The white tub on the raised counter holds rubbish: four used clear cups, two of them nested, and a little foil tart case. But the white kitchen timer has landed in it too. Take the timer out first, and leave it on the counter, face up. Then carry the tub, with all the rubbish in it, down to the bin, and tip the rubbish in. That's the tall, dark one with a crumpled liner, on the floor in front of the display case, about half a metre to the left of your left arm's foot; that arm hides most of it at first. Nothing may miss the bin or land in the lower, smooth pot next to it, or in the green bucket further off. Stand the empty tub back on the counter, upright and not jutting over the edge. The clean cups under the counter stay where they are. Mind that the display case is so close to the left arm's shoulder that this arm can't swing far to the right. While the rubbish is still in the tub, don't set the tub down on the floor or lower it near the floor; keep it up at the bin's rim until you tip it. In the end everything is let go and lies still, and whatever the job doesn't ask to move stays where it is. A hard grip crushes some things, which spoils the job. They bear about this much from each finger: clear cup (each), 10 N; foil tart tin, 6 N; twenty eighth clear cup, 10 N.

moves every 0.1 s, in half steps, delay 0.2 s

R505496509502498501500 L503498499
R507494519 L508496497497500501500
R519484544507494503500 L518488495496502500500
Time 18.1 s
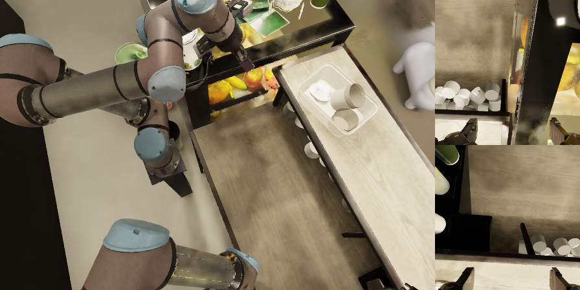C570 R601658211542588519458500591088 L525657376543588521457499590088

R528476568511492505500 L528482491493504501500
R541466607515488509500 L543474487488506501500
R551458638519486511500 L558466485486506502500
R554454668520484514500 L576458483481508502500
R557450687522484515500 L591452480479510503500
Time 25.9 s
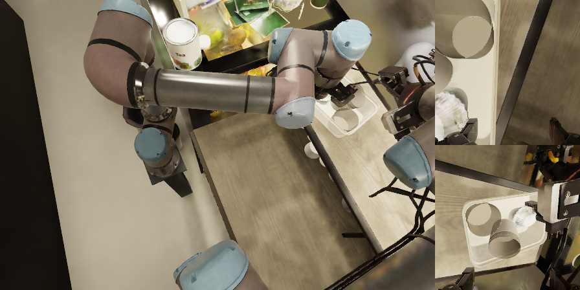C570 R610639332505582557449453572088 L572678345501600504425503434088

L537502530
L534504527
L530506525
L527506522
L524508520
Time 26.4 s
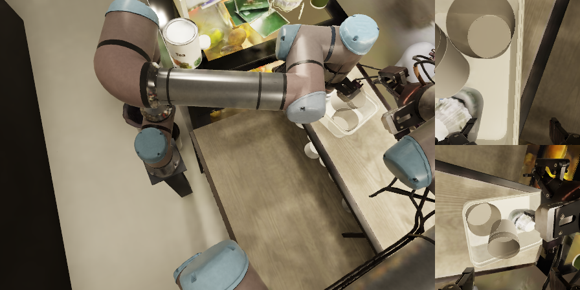C570 R610639332505582557449453572088 L577678349501600504425503434088

L517506515
L513504510
L508502506
L507500503
L505500503
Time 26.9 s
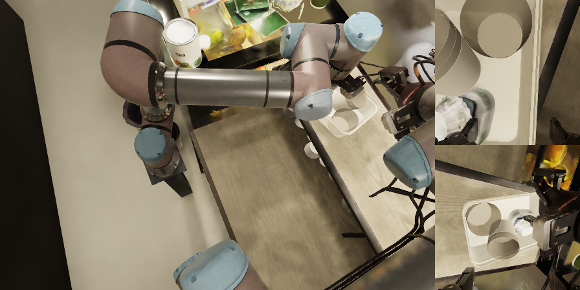C570 R610639332505582557449453572088 L580679352501600504425503434088

L504500502
hold
hold
hold
hold
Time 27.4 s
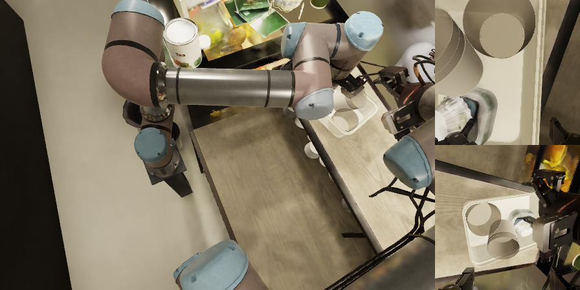C570 R610639332505582557449453572088 L581679352501600504425503434088

hold
L497492497
L492484494
L487462494
L484440492
R497504505496498500500 L471420502492498494500
R494510513493498501500 L460410510484494488500
R481524531483498503500 L437404522472490476500
R469538547476498504500 L419404531461484464500
R447556570462496506500 L415408531458484458500
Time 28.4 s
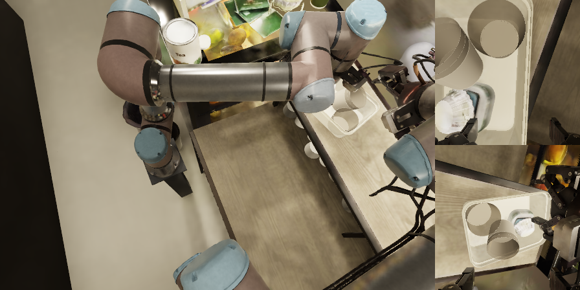C570 R610639332504583556448454572088 L578671352503600501426503433088

R427572587449494505500 L413416530458484458500
R409582592441492504500 L428432522466488464500
R397588593438492500500 L441448517474492470500
R399584579444492496500 L460466510482496481500
R408576565452492495500 L475480506490498489500
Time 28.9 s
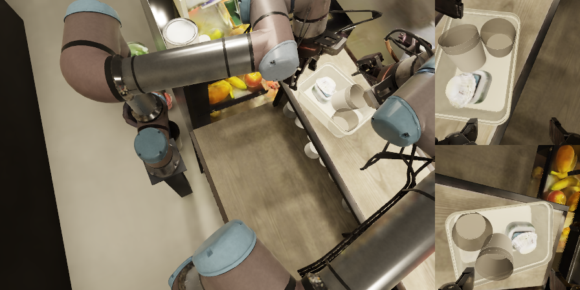C570 R602647343501592538448468579088 L566658356522596482432502427088

R432566546465494495500 L486490502494498493500
R453558531476496495500 L493496501
R472542518486496498500 L496498500
R484528510492498498500
R493516506
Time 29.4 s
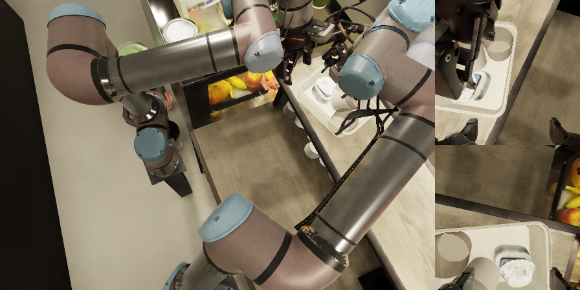C570 R590658352502599516445488582088 L563654357529593477433503426088

R497508503
R499506502
hold
hold
hold
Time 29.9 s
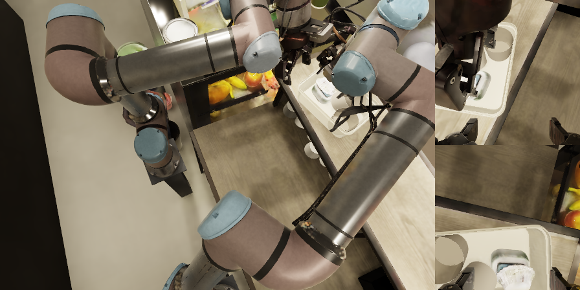C570 R588660353502599514444490582088 L562654357530593477433503426088

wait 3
R500510500
R500522500
R499548502
R498566504497500501500
R499580506
R500588509
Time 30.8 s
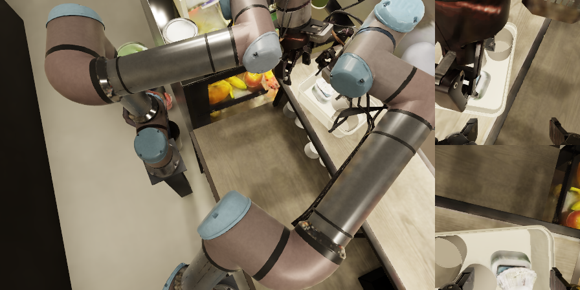C570 R588664353502599513444490582088 L562654357530593477433503426088

R500586509
R500582509
R500568509
R499558506
R503546508
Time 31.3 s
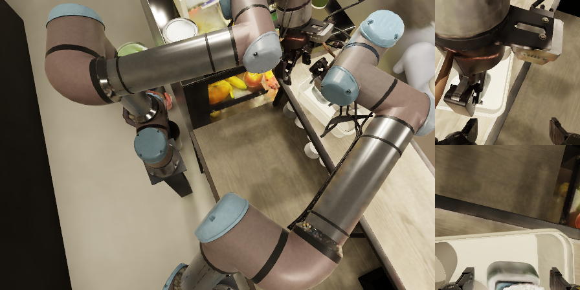C570 R588677355502599512444491582088 L562654357530593477433503426088

R505538509
R508526510
R514520513
R513514510
R510508507
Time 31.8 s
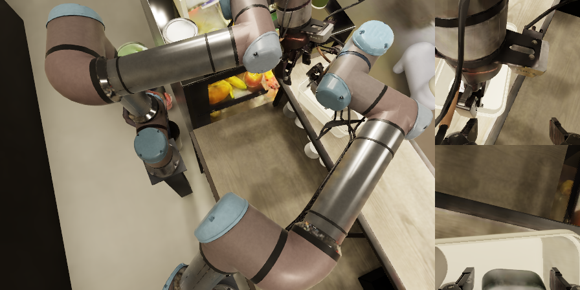C570 R589683356502599512444491582088 L562654357530593477433503426088

R507502503
R504500502
hold
hold
hold
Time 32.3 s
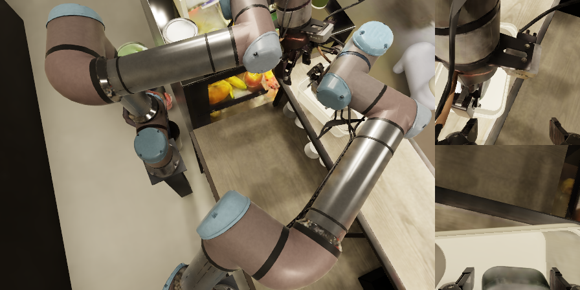C570 R590685357502599512444491582088 L562654357530593477433503426088

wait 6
R500500500500500500460
R500500500500500500460
R500500500500500500460
hold
R499502497500500500460
R499502497500500500460
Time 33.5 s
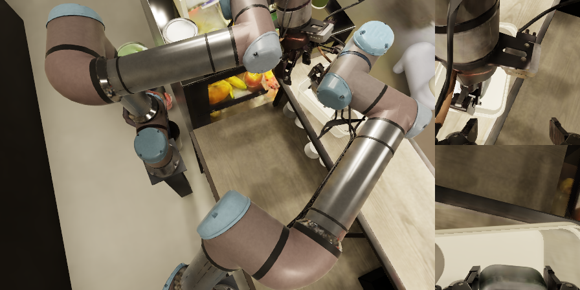C570 R590684357502599513444491582076 L563654357530593477433503426088

R493500492500500500460
R486496487
R477492478
R468488474
R464482472
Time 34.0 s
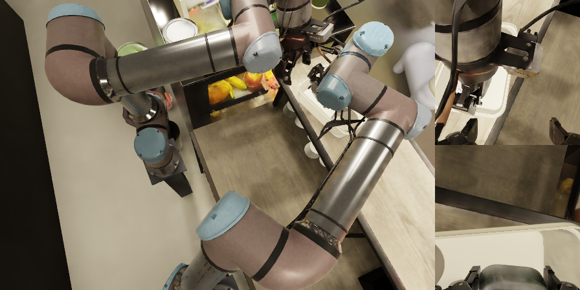C570 R590684357502599513444490582076 L562654357530593477433503426088

R462474472
R469464477
R473456481
R482450487
R487446490
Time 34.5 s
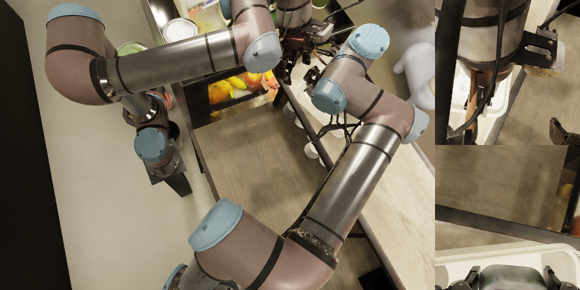C570 R585682353501599513444490582076 L562654357530593477433503426088

R494438495
R497434497
R503420499
R508412502
R513404501
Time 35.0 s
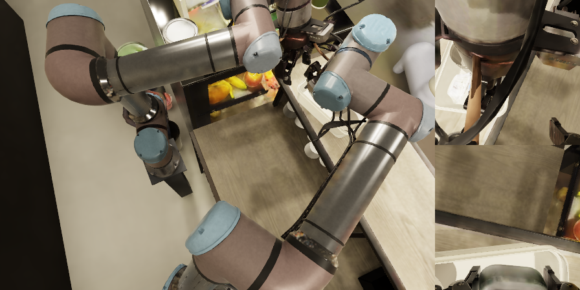C570 R583674352502599513444490582076 L562654357530593477433503426088

R516398503
R516406499
R515418496500502500490
R528444478500506500490
R542464462498510499490
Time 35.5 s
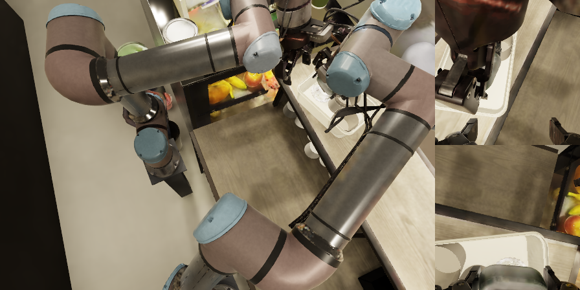C570 R585660352502599513444490582076 L562654357530593477433503426088

R570484431498516499490
R590494405498520499490
R607500373496526498490
R620504351496528498490
R619512333496532498490
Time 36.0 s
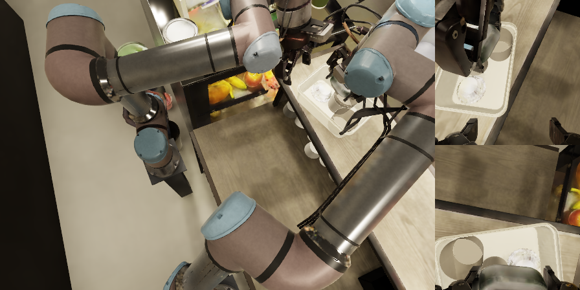C570 R593655345502599512449491585076 L562654357530593477433503426088

R619516319496532498490
R609522312496534498490
R599528310496534498490
R580550328496530498490
R563570344496526498490
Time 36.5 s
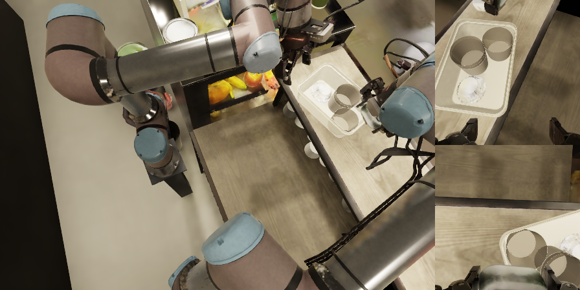C570 R611657321504599509463493593076 L562654357530593477433503426088

R543592383498520499490
R529610414498514499490
R516600446500510500490
R508584468
R504556482
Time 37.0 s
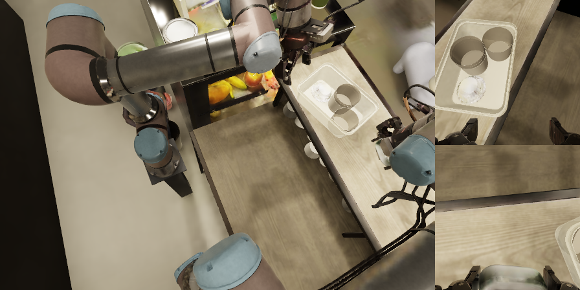C570 R620668300506600507475494597076 L562654357530593477433503426088

R502534492
R500516496
R499506497
hold
hold
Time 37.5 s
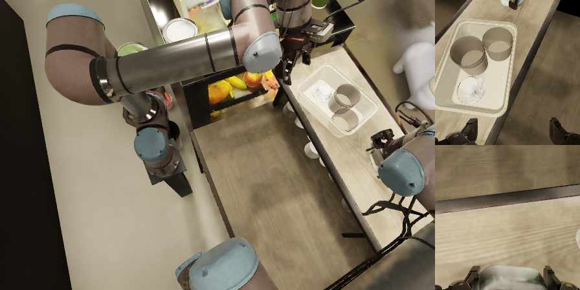C570 R621677297506600507477494597076 L562654357530593477433503426088

hold
hold
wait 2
R500508500 L508504493501502498460
R500522500497500501490 L517506488499502497460
R500536500 L540514470498506490460
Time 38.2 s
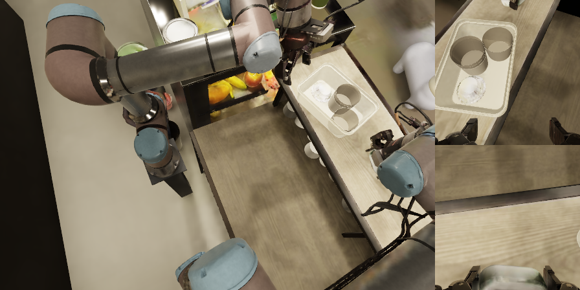C570 R621677297506600507477494597076 L562654357530593477433503426088

R500548500 L563522454494510484490
R500550500 L580528438492512479460
R500548500 L589532427491514476467
R500536500 L578528432492512479477
R500526500 L562524443493510481477
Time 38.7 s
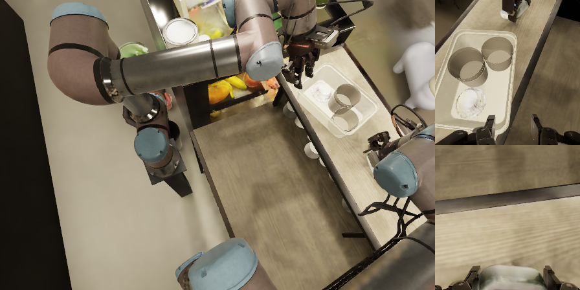C570 R621681296506600507478495597076 L569656353534590474431505428047

R500518500 L543516460497508488491
R500512500 L525510474497504492500
R500508500 L513506486
R500504500 L508504493
L504502495
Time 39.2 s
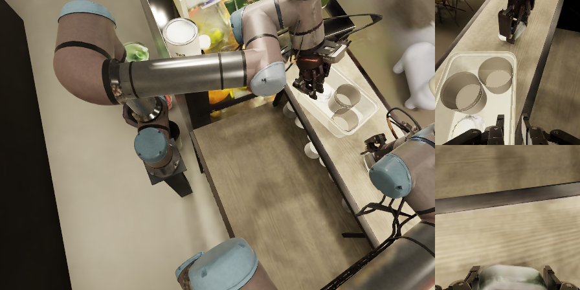C570 R621684296506600506477495597076 L577659345540586470428510431024

hold
hold
hold
hold
hold
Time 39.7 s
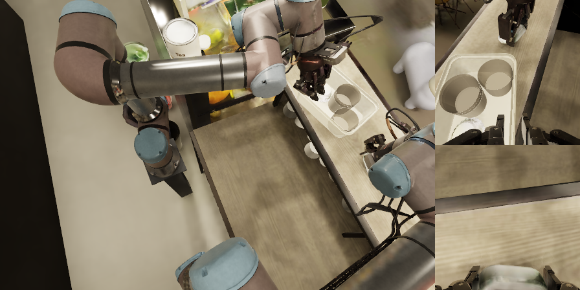C570 R621685296505600506477495597076 L578660344541586469428510431024

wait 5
R500500500500500500514 L506506496498500499500
R500500500500500500512 L514510489497500497500
R500500500500500500512 L532524473491500491500
R500500500500500500512 L548536458485500489500
R500492500500500500510 L548550458485500489500
R500482500 L544560461487500490500
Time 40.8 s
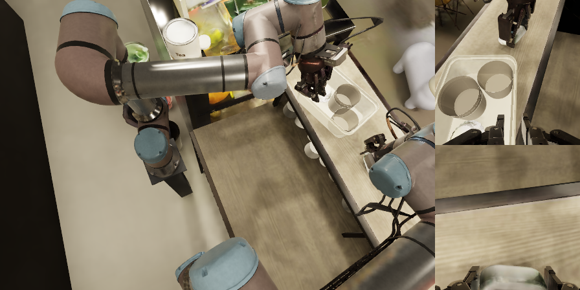C570 R621684296505600506477495597083 L580661343542585468428510431024

R498458499 L530562472491500491500
R498434499 L519562482495500496500
R498416499 L509556491
R498402499 L504550495
R498414499 L502536496
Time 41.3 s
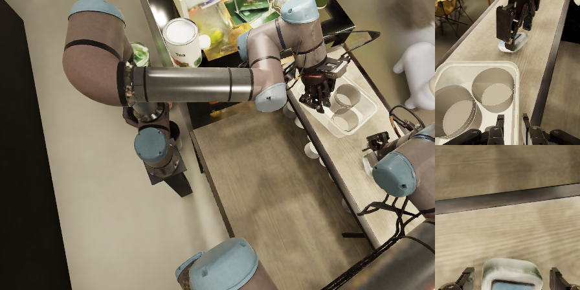C570 R621680296505600506477495597088 L586669338546581463429509431024

R498430499 L501524498
R498454499 L501514498
R498474499 L500508500
R500488500
R500496500
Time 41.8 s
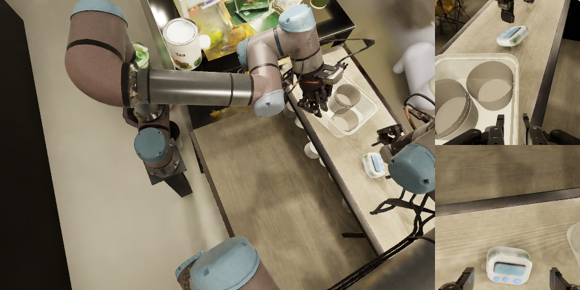C570 R620668296506600506477495597088 L586674338546581463429509431024

hold
hold
hold
hold
L502498501500500500476
L502498501500500500476
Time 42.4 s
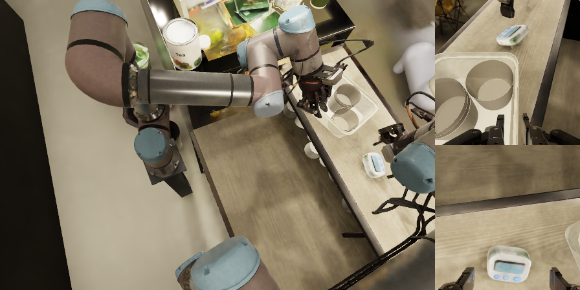C570 R620667296506600506477495597088 L586675338546581463429509431024

L504498502500500500476
L504498502
L505496504498500499492
L503498503
L503492503
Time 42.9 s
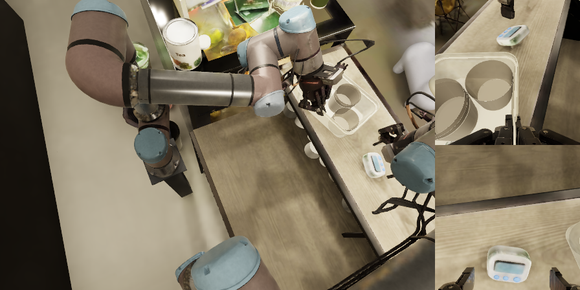C570 R620667296505600506477495597088 L586675338546581463429509431004

L502484501
L502464501
L500442500
L500424500
L500412500
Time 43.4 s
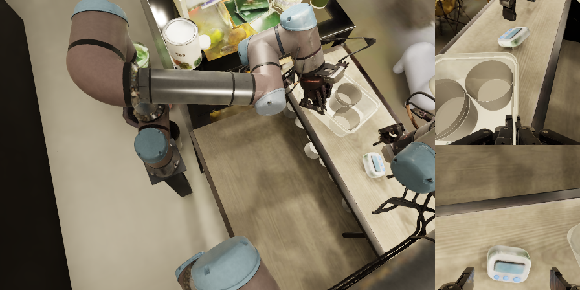C570 R620667296505600506477495597088 L587673338546580462429508430004

L500420500
L500432500
L497454501
L497470501
L497482501
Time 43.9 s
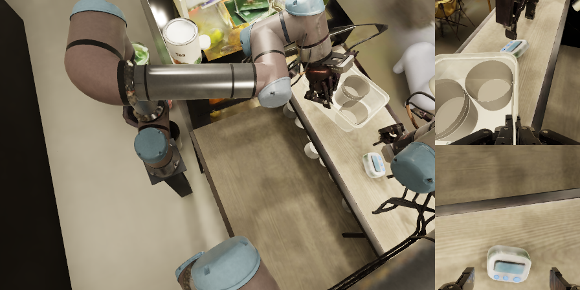C570 R620667296505600506477495597088 L587663338546580462429508430004

L500488500
L500492500
L500494500
hold
hold
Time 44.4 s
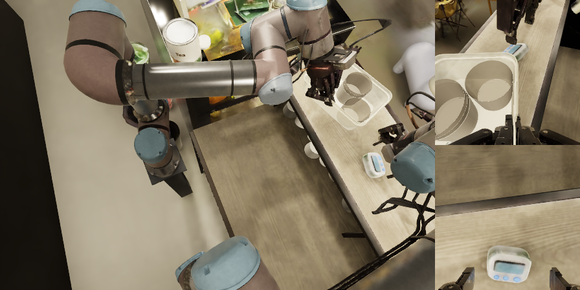C570 R620667296505600506477495597088 L587660338546580462429508430004

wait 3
L500490500
L497478501
L488450503
L479424508502498501496
L456402515502496501496
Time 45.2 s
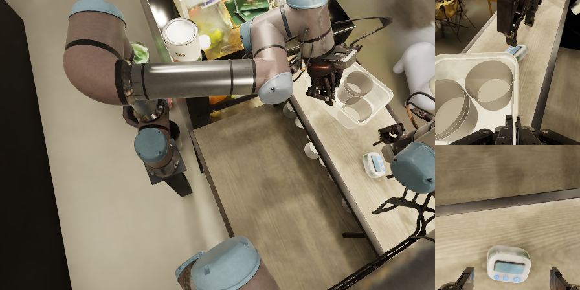C570 R620667296505600506477495597088 L586658338546580462429509430004

L434390523502494501496
L401382533500490500496
L372380542500486500496
L346384552500482500496
L325390558500480500496
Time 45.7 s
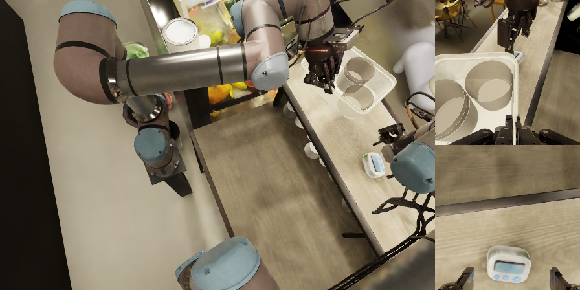C570 R620667296505600506477495597088 L579644341547580464430509429004

L312402563500476500496
L302412565500474500496
L298420565500470500496
L293428565502468501496
L293434565502466501496
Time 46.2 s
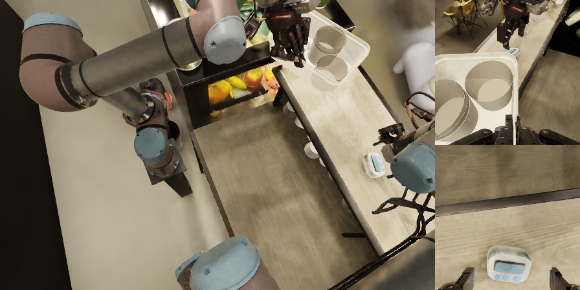C570 R620667296505600506477495597088 L553628350551580469438509422004

L293440565502462501496
L293444565500458500496
L294448563500454500496
L297450562499450502496
L300452561499444502496
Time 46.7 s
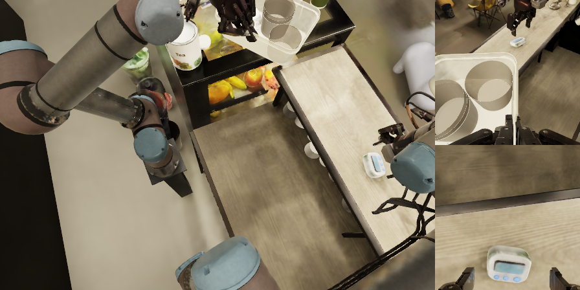C570 R620667296505600506477495597088 L522618360556580480454510412004

L304456561499438502496
L309458561500434500496
L314464564500430500496
L318470565500426500496
L323482568500424500496
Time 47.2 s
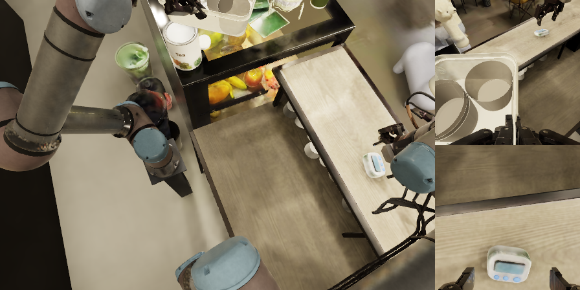C570 R620667296505600506477495597088 L493611370559581497482509402004

L326490571500422500496
L327508574500424500496
L328524577500426500496
L332550577498438499496
L337572576498448499496
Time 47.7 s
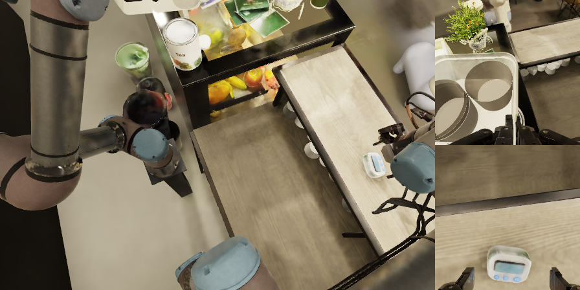C570 R620667296505600506477495597088 L466608380556580520521510403004

L341598572498466499496
L343620568498482499496
L346642561500498500496
L350658556500512500496
L356670550500524500496
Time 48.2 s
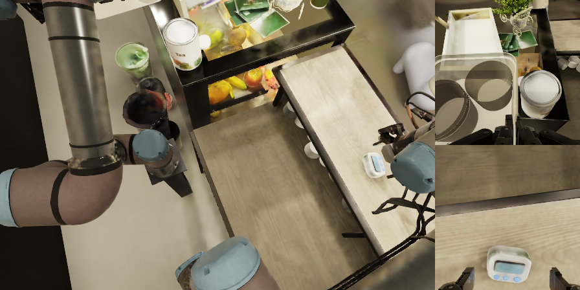C570 R620667296505600506477495597088 L442619392550581532543509410004

L362676546500532500496
L365682543498538499496
L368686542498542499496
L372686544499546497496
L374688543499548497496
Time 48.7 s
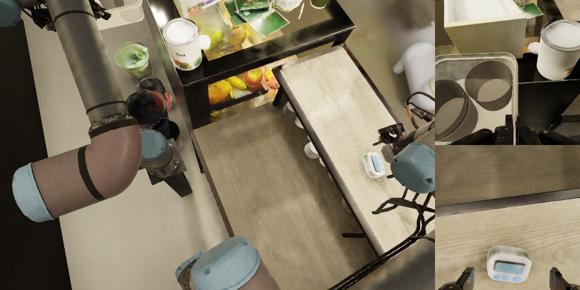C570 R620667296505600506477495597088 L421643400552581526532510406004

L373688545499550497496
L375688546498552499496
L373688549498552499496
L374686552498552499496
L374684554500552500496
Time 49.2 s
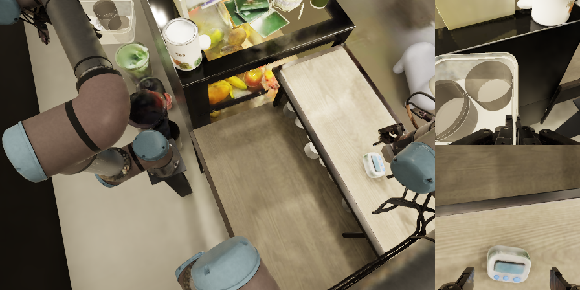C570 R620667296505600506477495597088 L402671407558581512508509401004

L375686556500552500496
L376688557500550500496
L378688558500550500496
L382692560498548499496
L385694559498546499496
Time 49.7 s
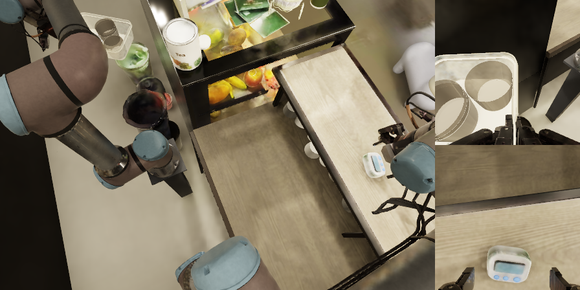C570 R620667296505600506477495597088 L383698416559581496481509402004

L392698558498544499496
L397700556498542499496
L408704550500538500496
L417708545500534500496
L435694536500526500496
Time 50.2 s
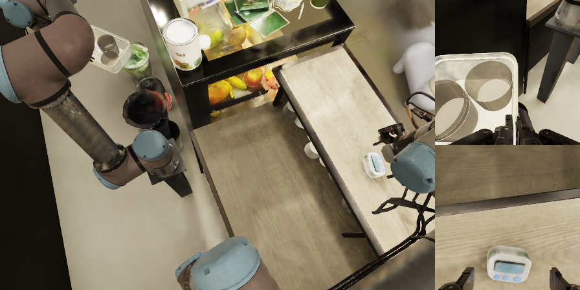C570 R620667296505600506477495597088 L366727425556581482459509409004

L450680527500520500496
L468642516498512499496
L481610509498508499496
L489572504
L495544502
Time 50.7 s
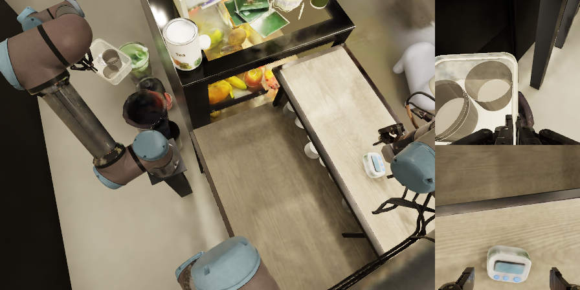C570 R620667296505600506477495597088 L357754430554581475447509416004

L498526499
L500514500
L501508498
L501506498
hold
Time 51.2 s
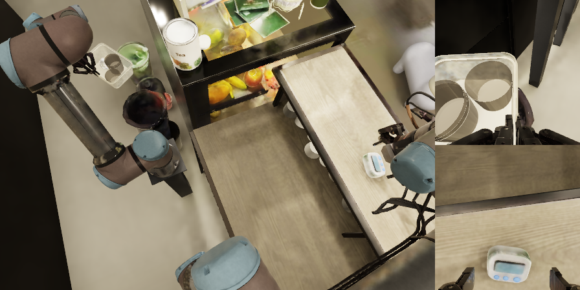C570 R620667296505600506477495597088 L356761431553581474446509416004

hold
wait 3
L500510500
L500522500
L499556502
L499590502
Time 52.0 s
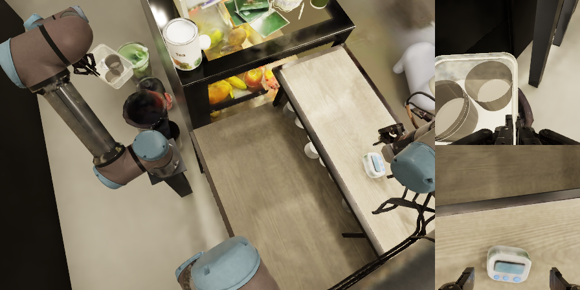C570 R620667296505600506477495597088 L356762431553580474446509416004

L497634505502500501496
L494670508
L489696515505502504496
L484712521508504506496
L476710533514508513496
